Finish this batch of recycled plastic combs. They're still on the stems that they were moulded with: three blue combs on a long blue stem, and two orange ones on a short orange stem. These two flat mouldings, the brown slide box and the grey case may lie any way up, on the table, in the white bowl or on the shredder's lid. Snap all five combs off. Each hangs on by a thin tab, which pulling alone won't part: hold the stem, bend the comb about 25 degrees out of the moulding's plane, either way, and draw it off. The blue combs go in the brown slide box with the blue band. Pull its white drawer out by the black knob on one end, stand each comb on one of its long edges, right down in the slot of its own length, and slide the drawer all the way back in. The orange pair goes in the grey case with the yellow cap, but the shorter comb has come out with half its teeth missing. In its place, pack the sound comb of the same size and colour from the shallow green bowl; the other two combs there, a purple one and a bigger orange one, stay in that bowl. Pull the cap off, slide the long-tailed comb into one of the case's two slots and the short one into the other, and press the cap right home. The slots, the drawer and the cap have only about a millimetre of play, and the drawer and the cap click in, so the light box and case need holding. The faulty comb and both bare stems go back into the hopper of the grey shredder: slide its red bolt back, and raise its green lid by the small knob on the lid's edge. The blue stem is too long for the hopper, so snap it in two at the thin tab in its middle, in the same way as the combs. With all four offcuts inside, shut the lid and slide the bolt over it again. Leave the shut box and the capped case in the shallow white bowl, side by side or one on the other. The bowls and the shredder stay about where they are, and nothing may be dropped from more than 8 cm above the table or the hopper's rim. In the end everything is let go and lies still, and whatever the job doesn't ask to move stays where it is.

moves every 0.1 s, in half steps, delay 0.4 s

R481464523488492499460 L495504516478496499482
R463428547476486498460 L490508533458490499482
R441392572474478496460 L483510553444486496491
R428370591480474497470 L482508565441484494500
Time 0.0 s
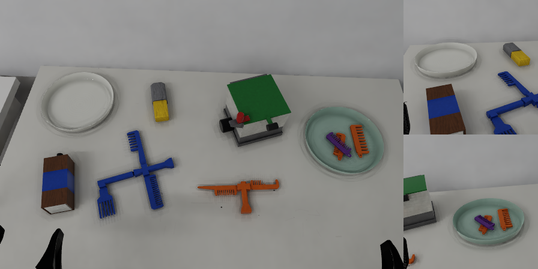C560 R578622271500516599599512498094 L430627280509521597600499491094

R423390603482476497483 L481524575441484492500
R421412611482478497495 L479538580441482490500
R417436616482478497500 L477556580443482490500
R414450618484478497500 L477568578443482490500
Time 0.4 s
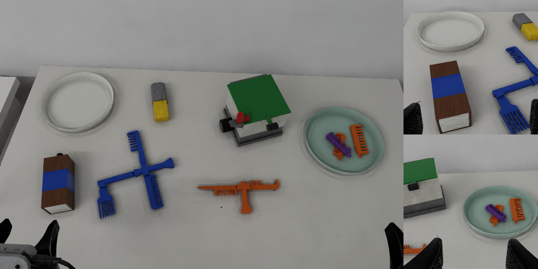C560 R572616279493533594599510504041 L428630284505544590600498496076

R413466612486480499500 L478566564451484489500
R413470604490482499500 L481560551459486491500
R410482600492482499500 L488542533474490494500
R406488598492482499500 L493526520482492495500
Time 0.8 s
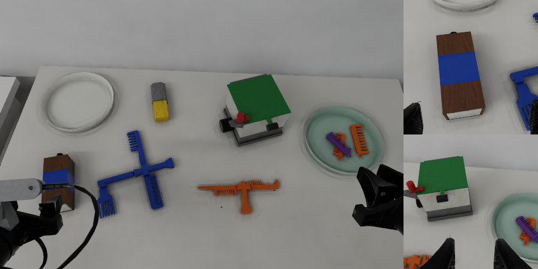C560 R559609298482550585598508515030 L425638296499572570600496506076

R404498593492482501500 L497510508490494495500
R403502587494482502500 L498500504494496496500
R413500572496484502500 L500496500
R420492559500486502500 L502494500
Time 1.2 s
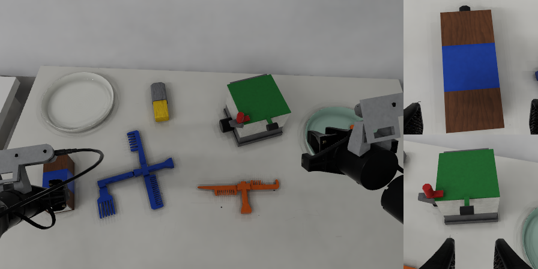C560 R545615316476562574597508525030 L422649304498585552599495513076

R437474540504488504500 L502494498
R452456529506492506500 L502494498
R469436514511494507500 L502496498
R480420505513496509500 L502496498
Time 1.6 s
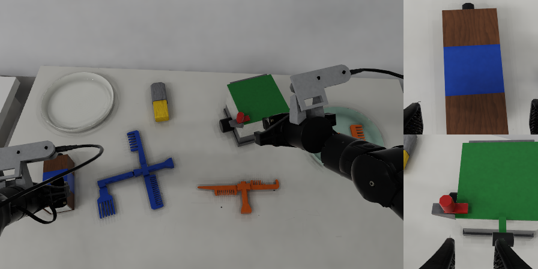C560 R531628330472572564594508533030 L421651305497586550599495514076

R488414501515498509500
R490412499515498509500
R490412499515498509500
R490412499515498509500
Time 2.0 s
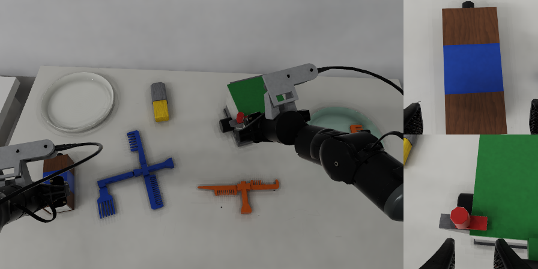C560 R525635335471575559593508536030 L421650305498587549599494515076

R492422499514498507500
R496442498512500505500
R498470498506500502500
R500490498
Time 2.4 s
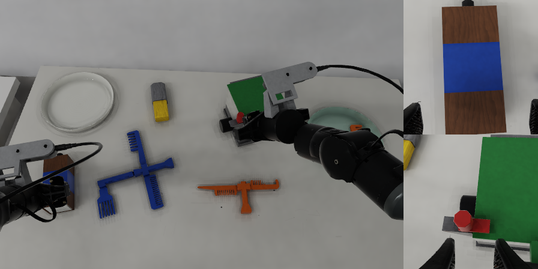C560 R524633335469574560593509537030 L421650305498587548599494515076

hold
hold
hold
R495520508490498495500
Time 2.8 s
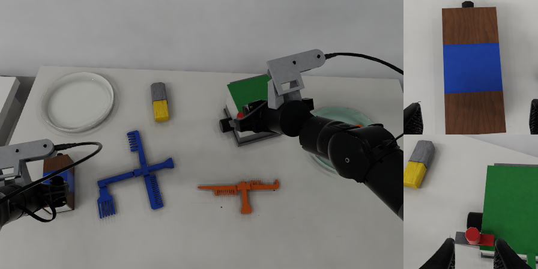C560 R523625335467570563592510537030 L421650305498587549599494515076

R489540515479498491500
R485558519473496488500
R487572517471496486500
R489566517479498489500
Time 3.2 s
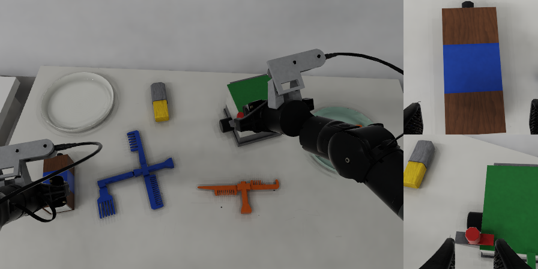C560 R523625335467570563592510537030 L421650305498587549599494515076

R489554517488500495500
R489544515494500498500
R489538515
R485526511
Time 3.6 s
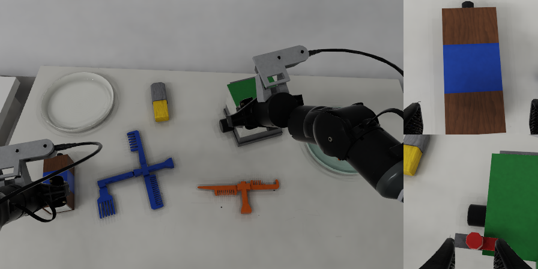C560 R521631339470579554592509538030 L421650305498587549599494515076

R482514507
R478504499
R476500498
R482500497
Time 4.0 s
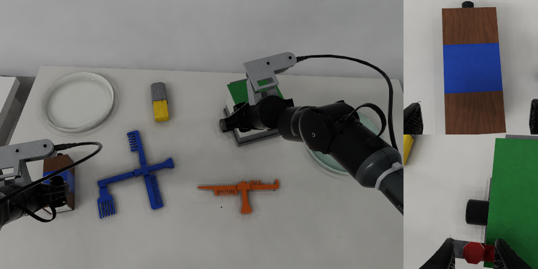C560 R519639341472582550592509537030 L421650305498587549599494515076

R482500497
R480500495
R480500495
R480500495
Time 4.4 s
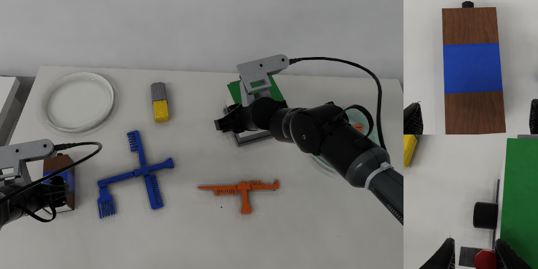C560 R517640341472582550593509537030 L421650305498587549599494515076

R478500495
R480500495
R484500497
R490500497
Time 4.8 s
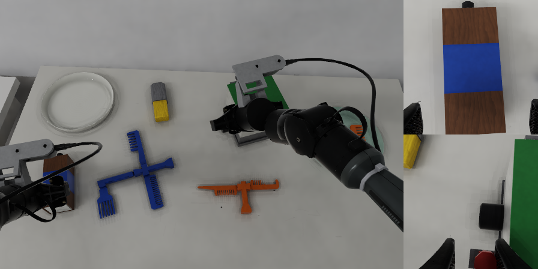C560 R515640340472582550593509536030 L421650305498587549599494515076

R494500498
R494500498
R494500498
R494500498
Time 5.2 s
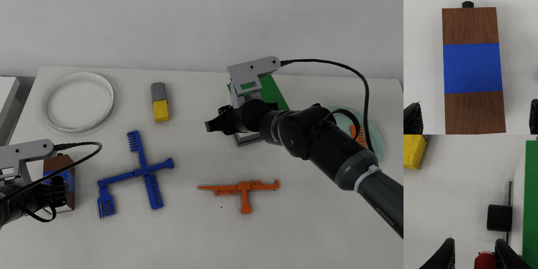C560 R512640340472582551593509536030 L421650305498587549599494515076

R494500498
R494500498
R494500498
R496500498
R496500498
R496500498
R496500498
hold
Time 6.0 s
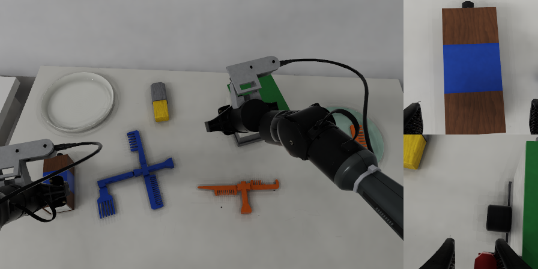C560 R512640340473582551593508537030 L421650305498587549599494515076

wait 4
R508494497500498500510
R520488497500498500510
R529476490500500500505
R539464483
R549460479498506500500
R559464478496508498500
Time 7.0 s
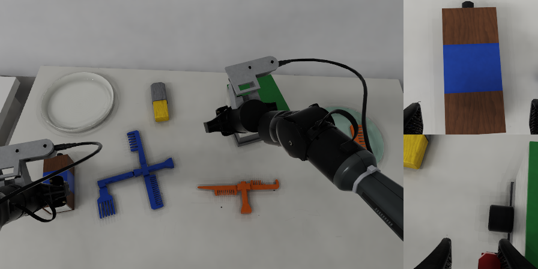C560 R512640340472582551592508538037 L421650305498587549599494515076

R579486483491512493500
R595506488489514489500
R606520491487516485500
R610524491487518483500
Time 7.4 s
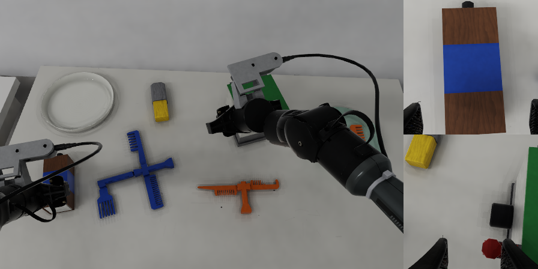C560 R513634337470580552591508540039 L421650305498587549599494515076

R610524491487518483500
R608524489487518483500
R586522492489516487500
R562518494491512491500
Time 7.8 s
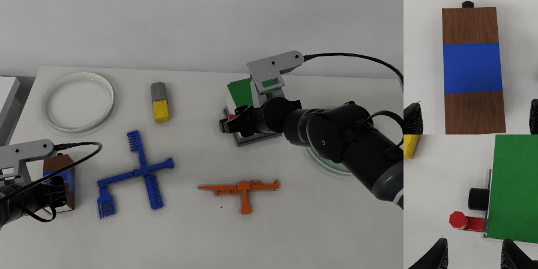C560 R522632334476583550593505536039 L421650305498587549599494515076

R544516495492508495500
R538516496492508497500
R538516496492508497500
R536516496492508497500
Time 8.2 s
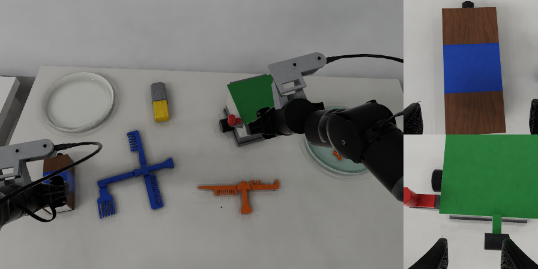C560 R533633334484586549595500531039 L421650305498587549599494515076

R528512496494506496500
R516520503
R505528512
R501524512
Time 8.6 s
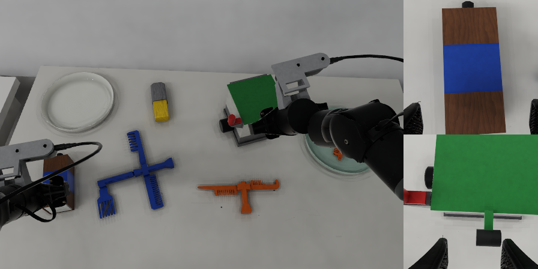C560 R535634333485586548595500530039 L421650305498587549599494515076

R499530516
R497532516
R497530518
R497528516
